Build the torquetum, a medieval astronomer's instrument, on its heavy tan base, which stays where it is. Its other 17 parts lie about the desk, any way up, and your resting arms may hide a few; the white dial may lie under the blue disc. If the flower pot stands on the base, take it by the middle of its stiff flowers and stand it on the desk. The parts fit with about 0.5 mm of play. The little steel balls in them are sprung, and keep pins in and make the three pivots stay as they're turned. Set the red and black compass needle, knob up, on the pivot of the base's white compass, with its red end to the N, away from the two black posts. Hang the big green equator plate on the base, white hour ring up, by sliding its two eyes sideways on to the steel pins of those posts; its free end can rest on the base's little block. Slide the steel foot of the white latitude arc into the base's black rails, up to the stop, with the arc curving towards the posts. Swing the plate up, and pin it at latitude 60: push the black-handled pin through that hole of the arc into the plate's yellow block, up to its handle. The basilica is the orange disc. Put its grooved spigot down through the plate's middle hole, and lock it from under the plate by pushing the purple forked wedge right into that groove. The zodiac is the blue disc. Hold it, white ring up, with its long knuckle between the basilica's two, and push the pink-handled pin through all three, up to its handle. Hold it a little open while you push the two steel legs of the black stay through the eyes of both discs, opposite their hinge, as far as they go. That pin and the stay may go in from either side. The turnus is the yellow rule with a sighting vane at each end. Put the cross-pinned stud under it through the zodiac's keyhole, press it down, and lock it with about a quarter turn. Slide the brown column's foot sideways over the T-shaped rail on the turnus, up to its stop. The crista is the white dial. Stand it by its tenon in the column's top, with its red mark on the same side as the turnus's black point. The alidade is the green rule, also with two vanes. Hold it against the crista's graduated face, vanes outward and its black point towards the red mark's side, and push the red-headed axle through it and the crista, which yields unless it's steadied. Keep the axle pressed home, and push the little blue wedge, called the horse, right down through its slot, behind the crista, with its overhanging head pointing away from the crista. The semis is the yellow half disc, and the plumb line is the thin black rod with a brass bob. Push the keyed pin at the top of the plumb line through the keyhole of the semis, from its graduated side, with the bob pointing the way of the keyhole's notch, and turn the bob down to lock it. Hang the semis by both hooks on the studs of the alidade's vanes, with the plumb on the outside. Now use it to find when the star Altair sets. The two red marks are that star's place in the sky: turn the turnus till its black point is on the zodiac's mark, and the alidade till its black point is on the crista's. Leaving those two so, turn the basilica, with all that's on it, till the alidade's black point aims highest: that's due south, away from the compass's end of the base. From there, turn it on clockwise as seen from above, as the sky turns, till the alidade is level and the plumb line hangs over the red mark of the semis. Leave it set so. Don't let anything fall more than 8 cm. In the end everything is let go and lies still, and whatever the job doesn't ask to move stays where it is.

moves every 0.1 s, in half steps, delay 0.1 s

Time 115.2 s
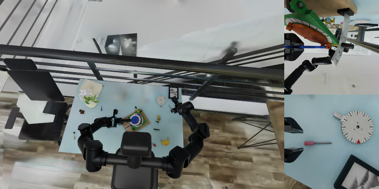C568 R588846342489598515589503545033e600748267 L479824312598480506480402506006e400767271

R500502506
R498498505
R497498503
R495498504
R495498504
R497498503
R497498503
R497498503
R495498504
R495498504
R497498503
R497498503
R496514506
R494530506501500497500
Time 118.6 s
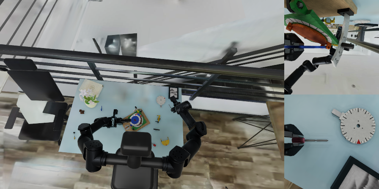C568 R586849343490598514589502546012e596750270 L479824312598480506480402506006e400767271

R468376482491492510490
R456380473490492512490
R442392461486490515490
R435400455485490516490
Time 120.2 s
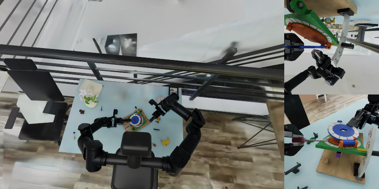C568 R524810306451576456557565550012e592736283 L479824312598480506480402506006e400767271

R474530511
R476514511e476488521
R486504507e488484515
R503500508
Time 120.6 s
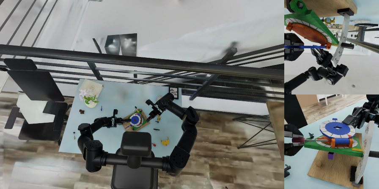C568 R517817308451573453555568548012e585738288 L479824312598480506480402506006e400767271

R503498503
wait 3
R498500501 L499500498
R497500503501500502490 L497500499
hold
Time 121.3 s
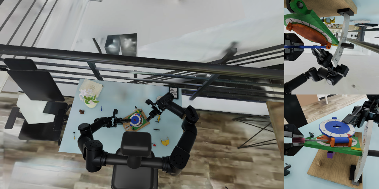C568 R517817308451574453555568548012e584736289 L479824312598480506480402506006e400767271

hold
R498502501
R497502503
R495502504e495484510
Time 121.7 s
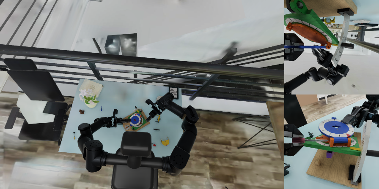C568 R517817309451573453555568549012e584736289 L478824312598480506480402506006e400767271

R493500505e495482510
R498500507
R496500508
R493502505
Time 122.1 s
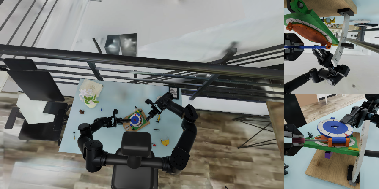C568 R516818309451573453555568548012e583734290 L478824312598480506480402506006e400767271

R493502505
R493500505e494488508
R493502505e494486508
R495502504
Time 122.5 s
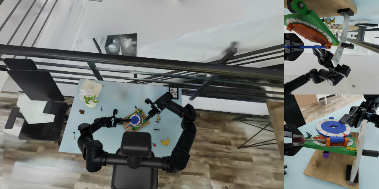C568 R515818310450573453555568548012e582734291 L478824312598480506480402506006e400767271

R493502505
R494502502
R493502505
R496502501
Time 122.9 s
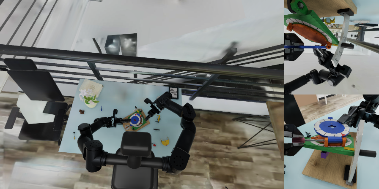C568 R514818311451573453555568548012e580733292 L478824312598480506480402506006e400767271

hold
hold
hold
R495500504
R490500508500498500490
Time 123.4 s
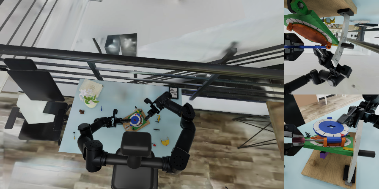C568 R514818311450573453555568548012e579733293 L478824312598480506480402506006e400767271

R489500510
R487500511
R487500511
R487502511
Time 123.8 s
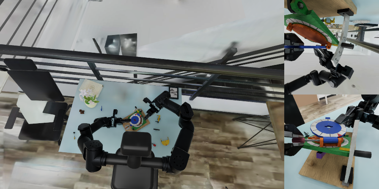C568 R512818313451573453555568549012e577733294 L478824312598480506480402506006e400767271

R487502511
R487502511e479490512
R487502511e477490513
R489500510
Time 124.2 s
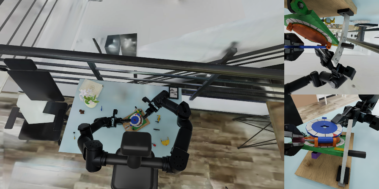C568 R509819315451573453555568548012e574733295 L478824312598480506480402506006e400767271

R490500508
R491500505
R497498503
R497498503
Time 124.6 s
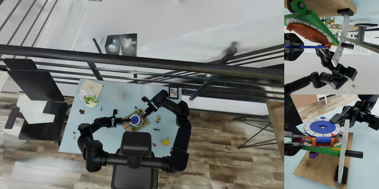C568 R508819316451573453555568549012e571732296 L478824312598480506480402506006e400767271

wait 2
R495498504500498500490 L501500497
R490498508498496501490 L501500497498498501494
R487500511 L501500497
R487500511 L499500498498496501494
R486500509
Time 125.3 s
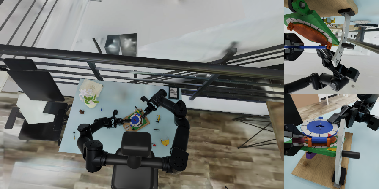C568 R507820317452573451554568549012e568732297 L479824311598480507480402507006e400767270

R486500509
R486500509
R486500509
R490500508
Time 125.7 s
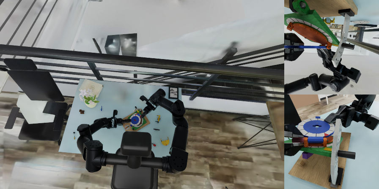C568 R505820318452573451554568549012e565732298 L478824311598480508480402507006e399767270

R491498505
R492498503
R492498503
R492498503
R492498503
R492498503
R492498503
R492498503
R492498503
R492498503
R492498503
R492498503
R496500501
R498500501 L498500501
R498500501500500500514 L499500503
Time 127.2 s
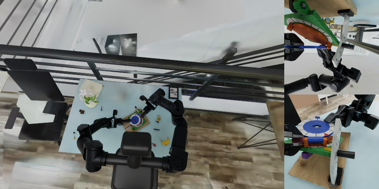C568 R505820319452573451554568549011e564732298 L478824311598481508480402507006e399767270

R498500501500500500509 L499500503
R498500501500500500507 L499500503
L497498503
L497498503
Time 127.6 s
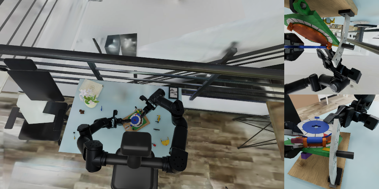C568 R505820319452573451554568549020e564732298 L478824311598480508480402507006e399767270

hold
R505490509
R512478515
R518470521 L499500503
R525470521 L499500504
R528466513508498497500 L499500504
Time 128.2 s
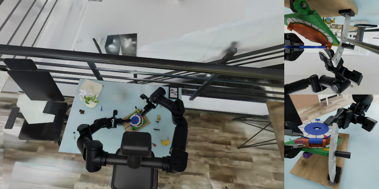C568 R506816321452572451554569549020e566729299 L479824311598480507480402507006e399767270

R532460506516496496500 L497500503
R533464484533496497506
R537474468548496498506
R539494443560500502523
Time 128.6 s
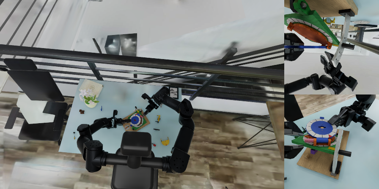C568 R512810321456582464555556562023e579725294 L479824311598480507480402507006e399767270

R542514432568508501520
R542534415569522503525
R540546411568530507515
R543560400560542508527
